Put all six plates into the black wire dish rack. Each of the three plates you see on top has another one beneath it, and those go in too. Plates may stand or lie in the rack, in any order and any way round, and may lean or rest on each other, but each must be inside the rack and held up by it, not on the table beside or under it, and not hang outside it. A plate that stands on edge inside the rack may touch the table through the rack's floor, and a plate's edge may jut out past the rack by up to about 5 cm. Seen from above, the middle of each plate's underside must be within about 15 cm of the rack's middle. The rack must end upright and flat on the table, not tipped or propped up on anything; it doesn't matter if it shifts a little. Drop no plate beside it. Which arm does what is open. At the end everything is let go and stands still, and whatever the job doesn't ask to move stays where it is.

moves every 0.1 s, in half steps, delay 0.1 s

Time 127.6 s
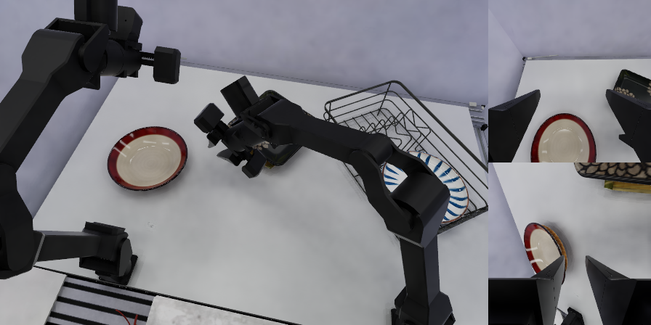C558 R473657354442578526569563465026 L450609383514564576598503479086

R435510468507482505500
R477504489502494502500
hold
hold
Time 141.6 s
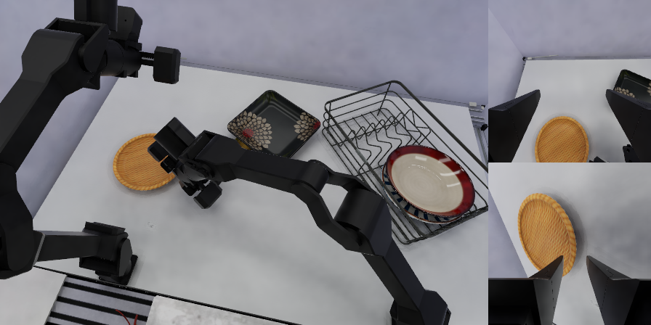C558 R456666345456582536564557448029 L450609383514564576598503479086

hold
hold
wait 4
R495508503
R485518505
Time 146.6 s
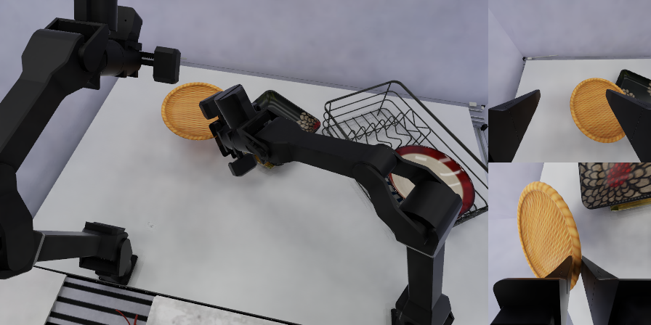C558 R489646368460567563536575444008 L450609383514564576598503479086

R711438518496546499494
R718448496496548499493
R717456471496548499493
R708466451496548499493
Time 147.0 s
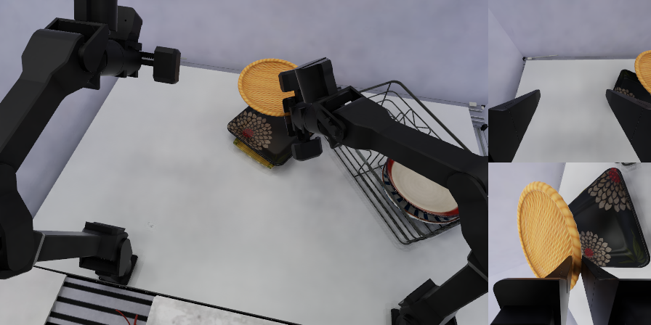C558 R533633369482568571516573434008 L450609383514564576598503479086

R696476431496548501493
R680490416496548501494
R664498408498546500494
R642508402498544498493
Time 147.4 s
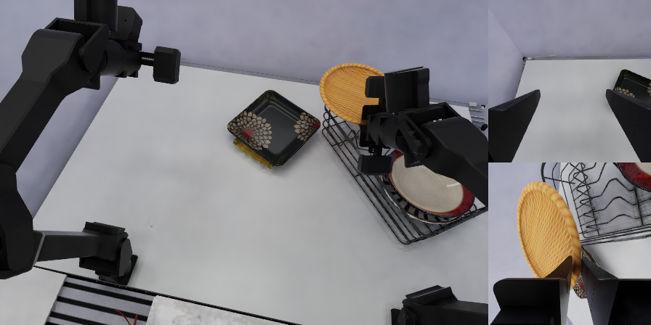C558 R565629356503569572496572431008 L450609383514564576598503479086

R621514401498542500494
R599522404496538501493
R581524414496534501494
R561524425498528500493
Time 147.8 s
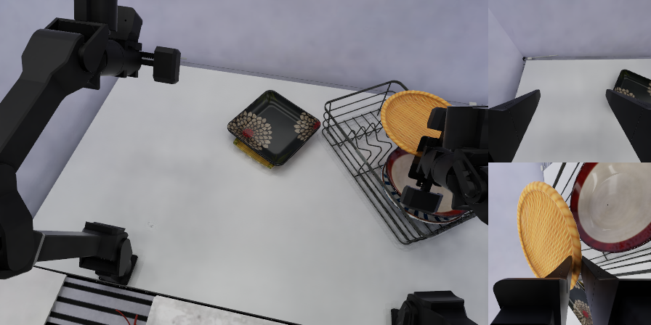C558 R589632337523570567476571434008 L450609383514564576598503479086

R546520438498524500494
R531516456500516500494
R519510473500510500493
R506506490
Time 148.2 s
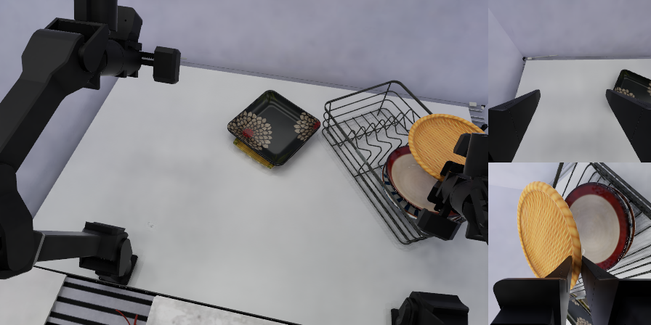C558 R597635326533571563467571438008 L450609383514564576598503479086

hold
hold
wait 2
R496512499495500503494
R493526497489500505493
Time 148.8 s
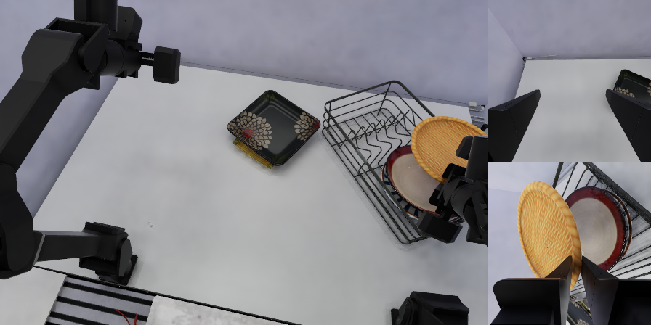C558 R597636325533571562466570437007 L450609383514564576598503479086

R493532495487500505494
R493526495491500504494
R496524499489500507494
R498526500485500507494
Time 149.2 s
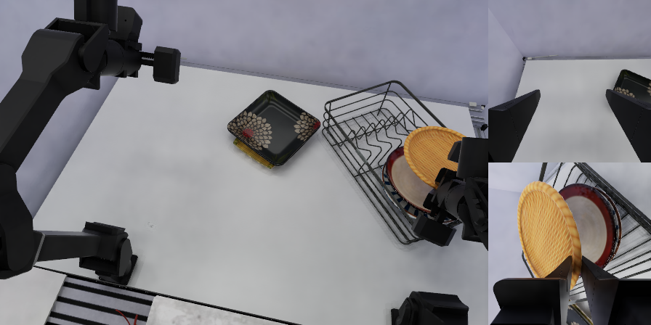C558 R596641325531577556464564432007 L450609383514564576598503479086

R500530500483500508494
R498522502489498507493
R498524500487498507494
R500528500483500508494
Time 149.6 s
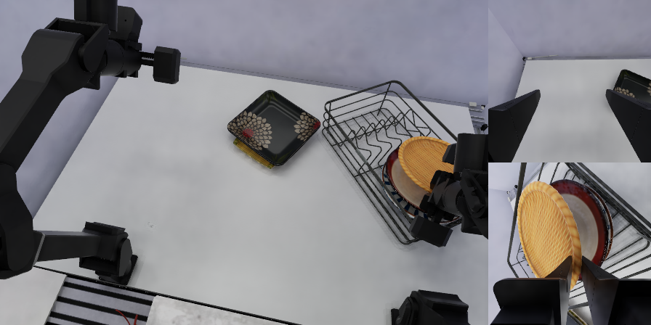C558 R596646325526584548460555426007 L450609383514564576598503479086

R500532498481500508494
R500520498489500507494
R498520498489500507494
R497526497483500508494
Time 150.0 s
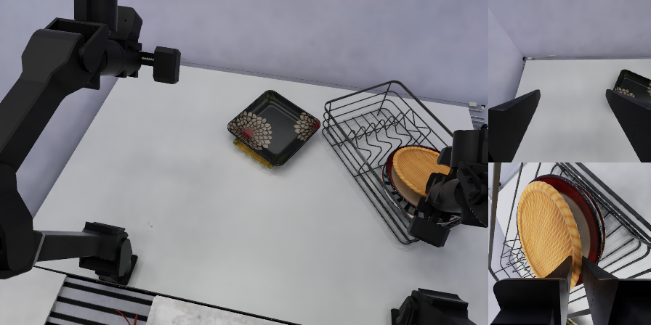C558 R596651324522589540458546422007 L450609383514564576598503479086

R499530494481500508494
R499520496487498505494
R498512498493498504494
R497514497493500504494
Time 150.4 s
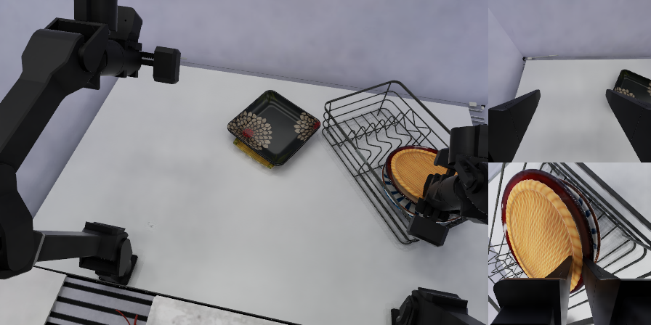C558 R596654324519593533456538419007 L450609383514564576598503479086

R499512496493500504494
R497508497495498503493
R498506498496498501515
R498506500498500500515
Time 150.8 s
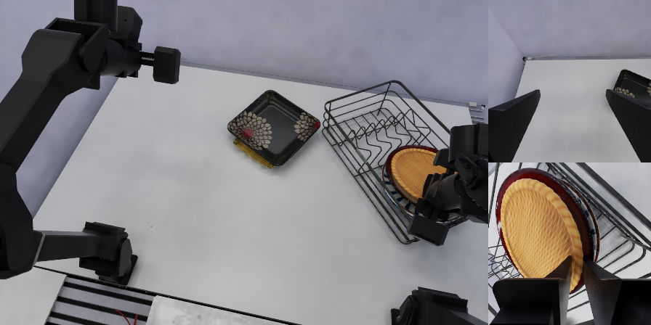C558 R596655324518594530455535418009 L450609383514564576598503479086

R497496495496500501513
R496480491
R493472489
R493474487
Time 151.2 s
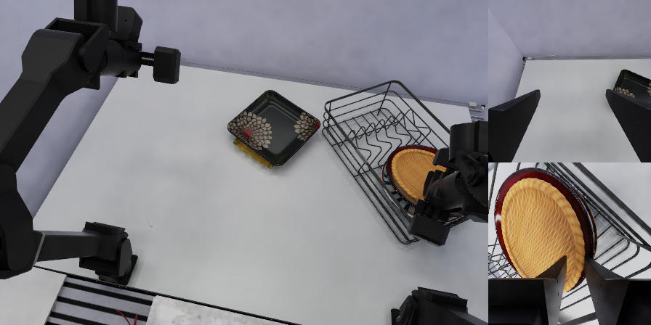C558 R595653323517594529456533417021 L450609383514564576598503479086

R496482491
R497480495
R496474493
R496470493
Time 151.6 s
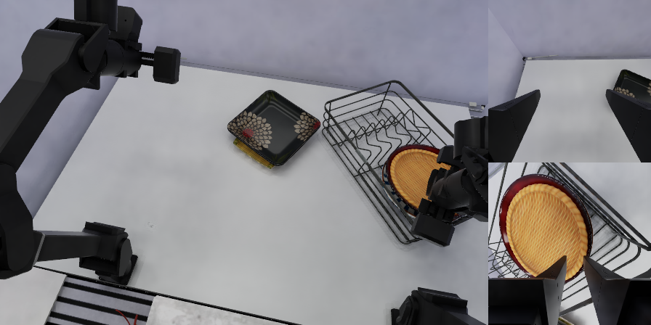C558 R594648321517594529456533417021 L450609383514564576598503479086

R496472493
R499480494
R499490496
hold
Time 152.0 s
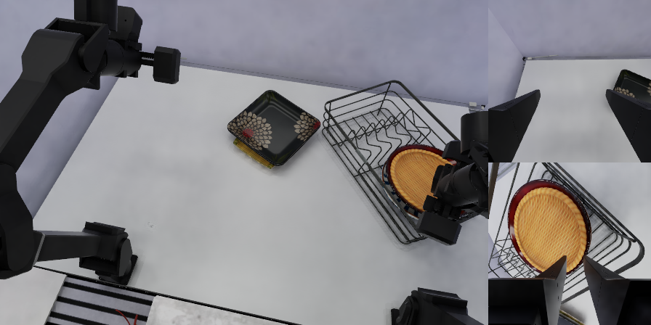C558 R594644320517594529456533417021 L450609383514564576598503479086

hold
hold
R496500509502494498500
R486498538505480493500
R467496573509462488500
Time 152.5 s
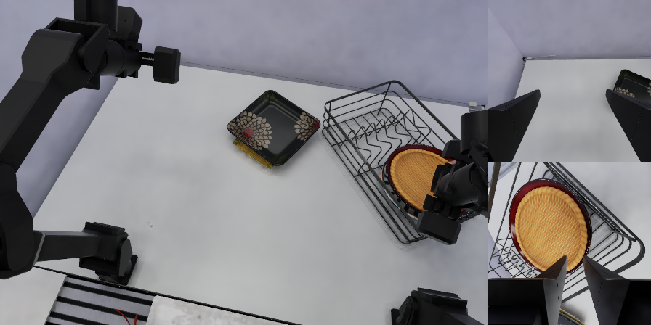C558 R593644322517594530458534416021 L450609383514564576598503479086

R443494603516446482500
R419492623521436477500
R390492630525430474500
R366492625527430473500
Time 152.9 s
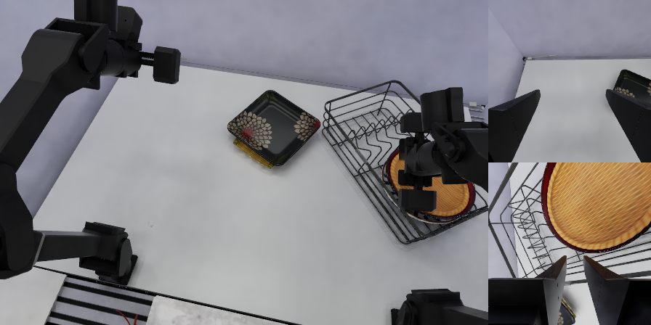C558 R577643346513586550505550413021 L450609383514564576598503479086

R348496608527432473500
R347498584525438476500
R356500559524446480500
R386502538519460485500
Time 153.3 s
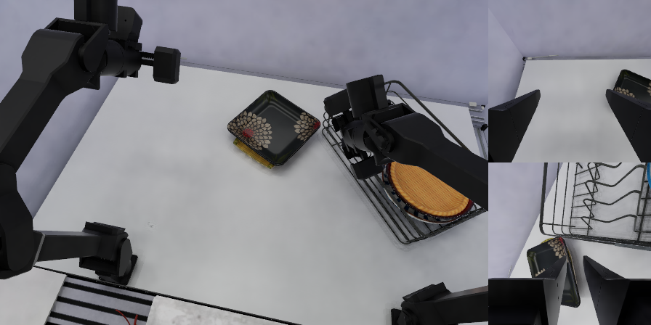C558 R551643362501575566544559432021 L450609383514564576598503479086

R429500520512476491500
R473500506505490497500
R496502501
hold
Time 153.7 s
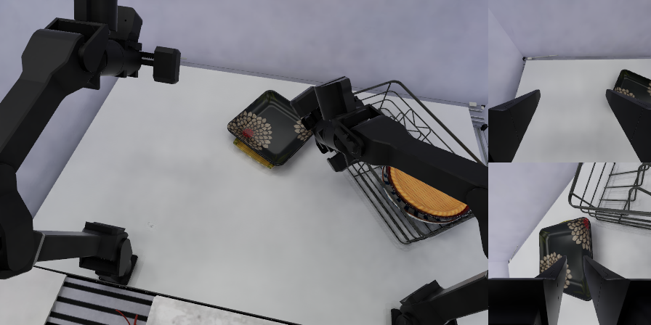C558 R539643366494570571557561445021 L450609383514564576598503479086

hold
hold
R496512501
R497522503
R497532503
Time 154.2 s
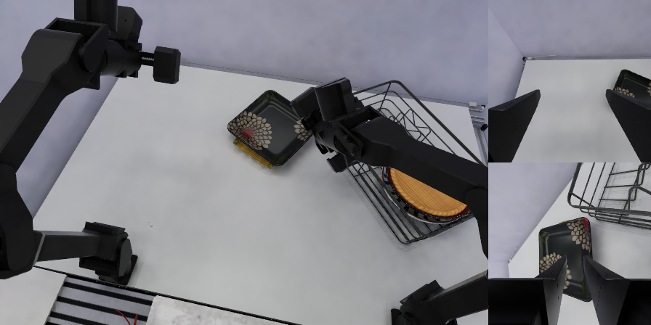C558 R539645366494570571557561445021 L450609383514564576598503479086

R497524503
R498524502
R497528503
R497532503
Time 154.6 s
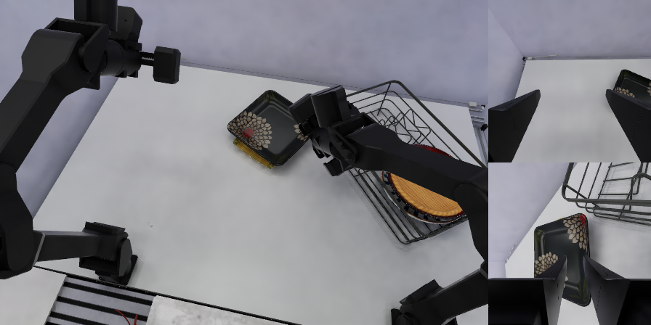C558 R538650366494570571557561445021 L450609383514564576598503479086

R498524502
R498524502
R497530503
R497530503
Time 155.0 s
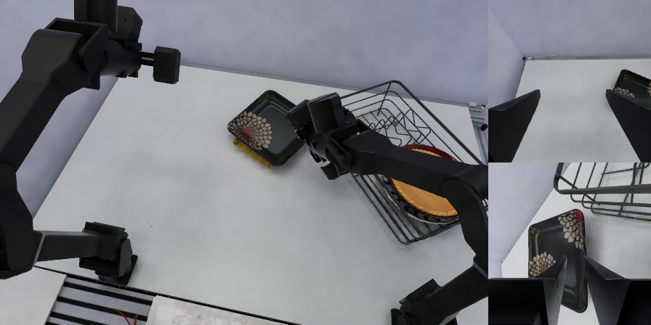C558 R538655367494570571557561445021 L450609383514564576598503479086

R498524502
R497524505
R495528503
R495530505
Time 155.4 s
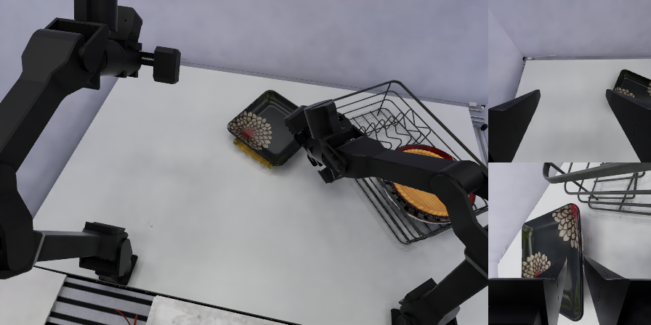C558 R537660368494570571557561445021 L450609383514564576598503479086

R497522503
R493520506
R490522510
R487522513
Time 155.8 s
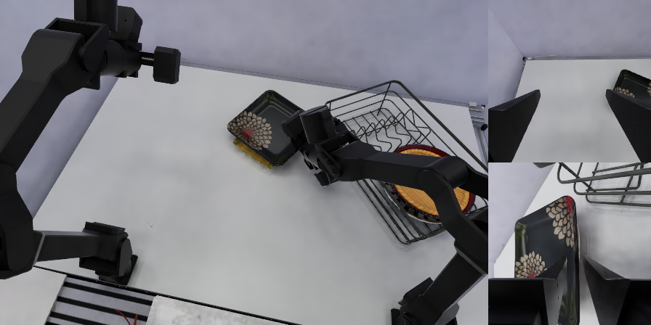C558 R536665369494570571557560445021 L450609383514564576598503479086

R488516511
R491512506
R495510505
R497506503
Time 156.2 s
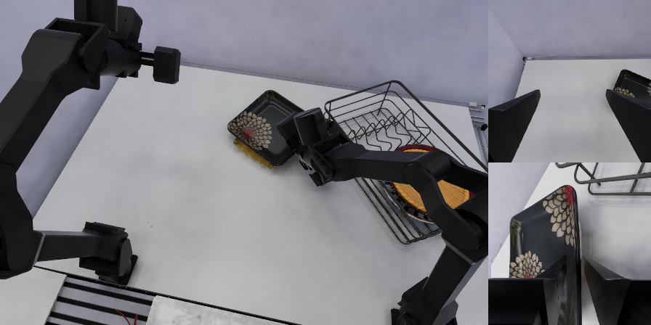C558 R534668370494570571557560445021 L450609383514564576598503479086

R498504502
R500502500500500500479
R500502500500500500479
R500502500500500500491
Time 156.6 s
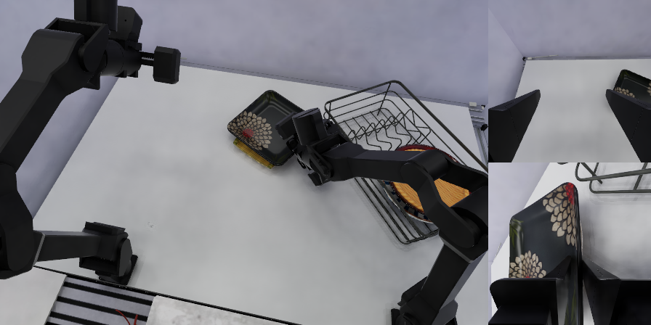C558 R533668371494570571557561445010 L450609383514564576598503479086

R502502500498500498492
R502504498498500498492
R500502500500500500492
R497492497503500505492
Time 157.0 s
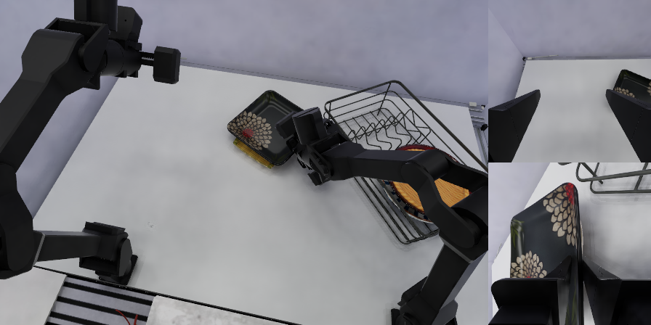C558 R533668371494570571557561445009 L450609383514564576598503479086

R495478495508500508492
R492470494510500510492
R492468494510500510493
R493472495509500510494
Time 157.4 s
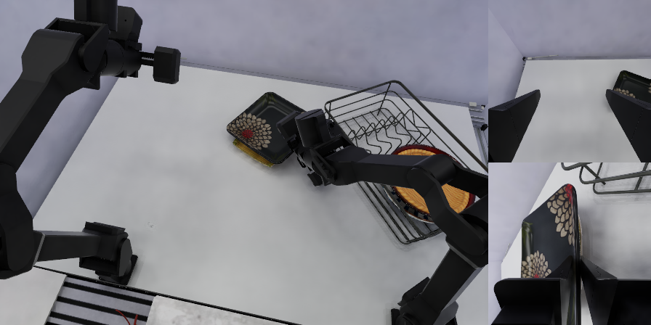C558 R532664370490566575554566448006 L450609383514564576598503479086

R497472497509500512495
R498468500511500514495
R498462502514500515496
R499458504516502517496
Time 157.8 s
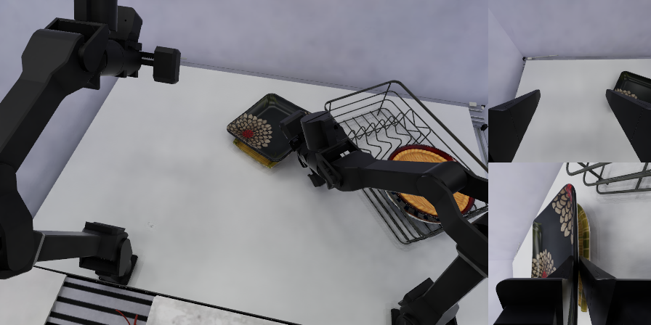C558 R532661369486562577550572451005 L450609383514564576598503479086

R497466503513500511496
R499466504508500506496
R498462502505500505496
R499458504505500505496
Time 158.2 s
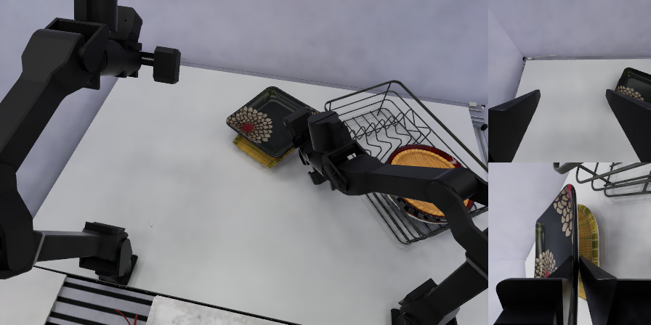C558 R532656368483557580545577455005 L450609383514564576598503479086

R499456504505500505496
R499456504505500505496
R502458500
R506458499
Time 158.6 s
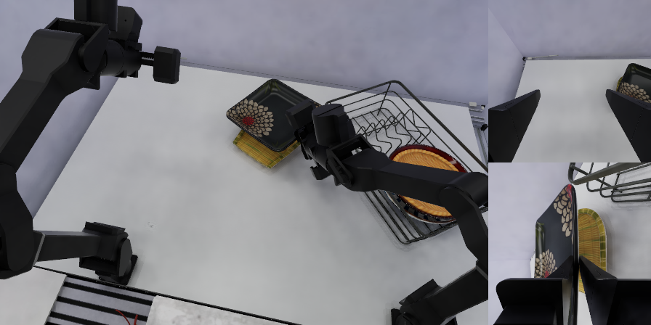C558 R532651369482556581544578456005 L450609383514564576598503479086

R508458498
R508458500
R508462498
R504472499
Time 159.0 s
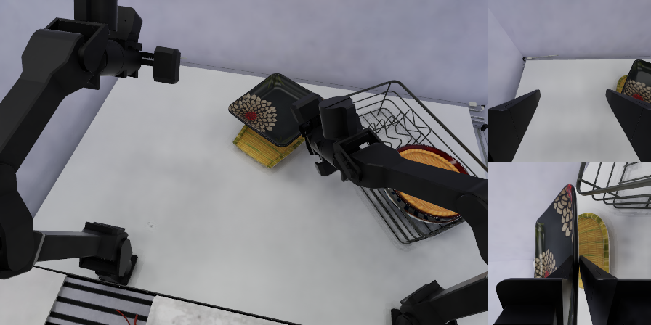C558 R534645368482555581544578456005 L450609383514564576598503479086

R500482502
R498486502
R499488504
R497488503
R498486502
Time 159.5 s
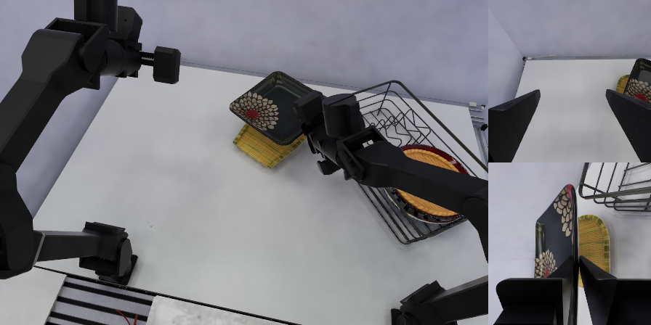C558 R535644368482555581544579456005 L450609383514564576598503479086

R498490502
R498494500
hold
hold
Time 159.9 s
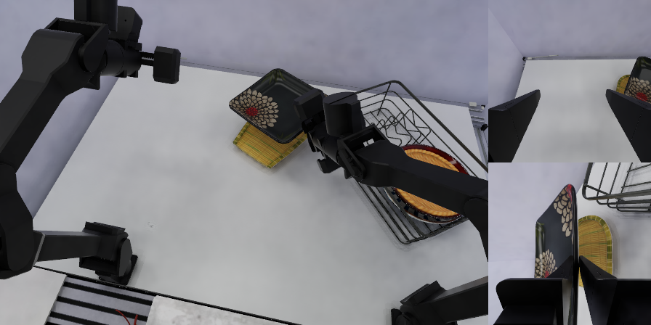C558 R534642368482554582543579457005 L450609383514564576598503479086

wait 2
R508498500500502498496
R531496503499504496496
R564490504497506495496
R597488501494510493496
R617484492494512491496
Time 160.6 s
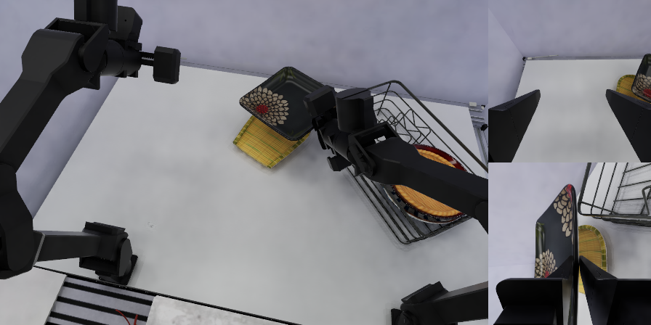C558 R543640369486556582543578454005 L450609383514564576598503479086

R637484481493516489496
R648482464491516490496
R651482450492516492496
R645484432490518492496
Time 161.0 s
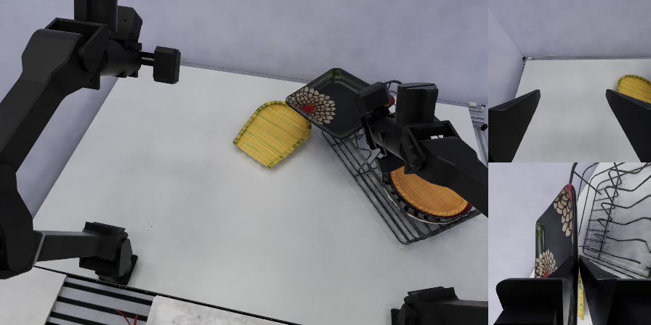C558 R574636362499561579542572445005 L450609383514564576598503479086

R635486418490518494496
R619488408491518496496
R603490403493518495496
R582494401493516495496
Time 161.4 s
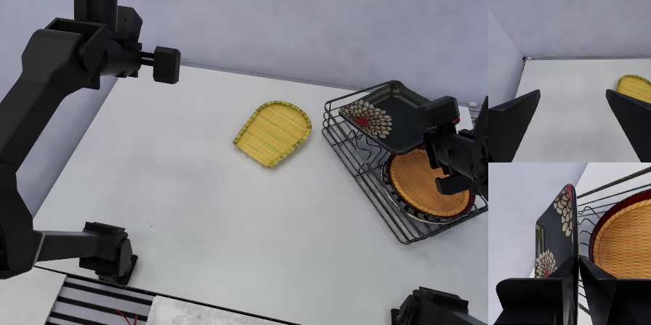C558 R597633347511564576537568437005 L450609383514564576598503479086

R564496403495516497496
R548498411496514499496
R534500425496512501496
R521500440498510500496
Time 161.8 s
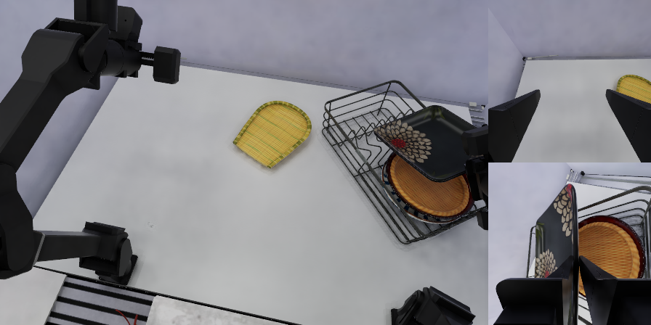C558 R610631329520566572530566431005 L450609383514564576598503479086

R511502457500506500496
R504502474
R502502489
hold
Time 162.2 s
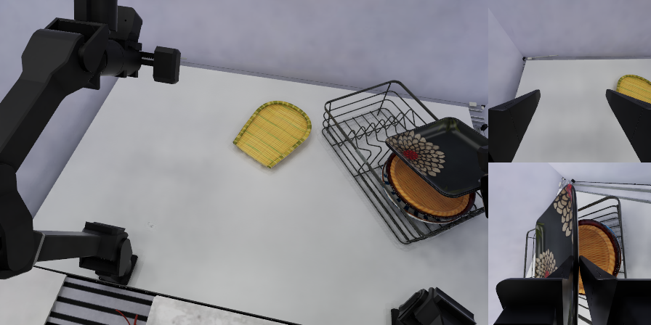C558 R612631321523566571527566430005 L450609383514564576598503479086

hold
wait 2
R496512501493504497496
R493522504487506495496
R491530504483506496496
